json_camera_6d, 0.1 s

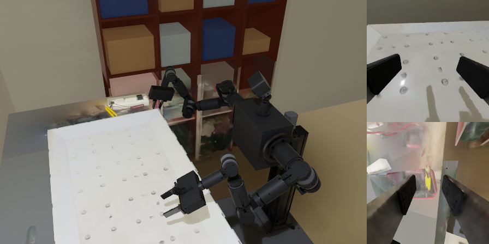R -183 -105 2214, -33 74 59, 89 4 45, 38. L -70 334 1295, -84 50 19, -16 -56 81, 86. Base. Head -17 40. Camera 1241, 0 -83 -56
{"right": {"position": [-0.183, -0.105, 2.214], "rotation": [-0.312, -0.670, 0.674, 0.892, 0.037, 0.450], "gripper": 0.038}, "left": {"position": [-0.070, 0.334, 1.295], "rotation": [-0.515, -0.655, -0.553, -0.156, -0.563, 0.812], "gripper": 0.086}, "base": [0.000, 0.000, 0.000], "head": [-0.297, 0.699]}

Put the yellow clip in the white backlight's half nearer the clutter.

{"right": {"position": [-0.190, -0.094, 2.222], "rotation": [-0.324, -0.672, 0.666, 0.908, -0.022, 0.419], "gripper": 0.037}, "left": {"position": [-0.070, 0.334, 1.294], "rotation": [-0.514, -0.656, -0.553, -0.156, -0.562, 0.812], "gripper": 0.086}, "base": [0.000, 0.000, 0.000], "head": [-0.297, 0.698]}
